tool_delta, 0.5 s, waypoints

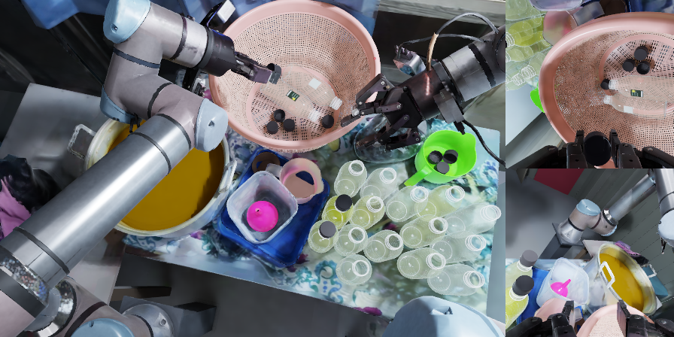R 121 615 265, -82 52 -25, -55 -60 58, 52. L -34 639 415, 70 71 9, -54 44 72, 32. Camera 928, -10 95 31, 99 10 0

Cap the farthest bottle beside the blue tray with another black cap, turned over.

R497583511438558500499 L527365459533447480468
